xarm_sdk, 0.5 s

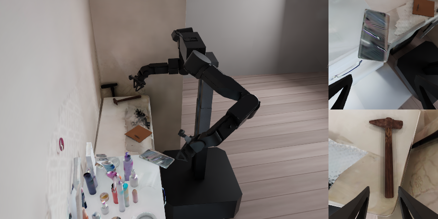R 468 -395 113, 46 1 -89, 30 -94 15, 45. L 236 516 240, 56 -37 -74, -55 -84 1, 99. Base. Camera 445 1641 1292, -8 -82 -56, -99 10 0
right.set_servo_cartesian([468.2, -394.8, 113.3, 170.6, -25.9, 21.9])
right.set_gripper_position(385)
left.set_servo_cartesian([235.6, 516.4, 240.1, 179.6, -42.1, -33.0])
left.set_gripper_position(845)
base.move(0.0, 0.0, 0.0)

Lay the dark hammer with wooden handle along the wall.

right.set_servo_cartesian([468.2, -394.8, 113.4, 170.6, -26.0, 22.0])
right.set_gripper_position(384)
left.set_servo_cartesian([235.7, 516.2, 240.1, 179.5, -42.2, -32.9])
left.set_gripper_position(844)
base.move(24.3, -4.0, -0.1)
